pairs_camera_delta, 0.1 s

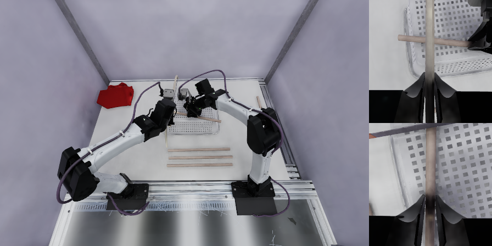R 24 -50 885, -67 22 71, 24 -84 49, 14. L -78 -38 789, 11 -42 90, 99 12 -7, 10. Camera 860, -2 -51 -86

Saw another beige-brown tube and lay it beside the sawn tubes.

R: position x=+0 y=+0 z=+0 grip=-14 | L: position x=-11 y=+42 z=-21 rotation rx=+0.1 ry=+2.8 rz=+3.6 grip=-10
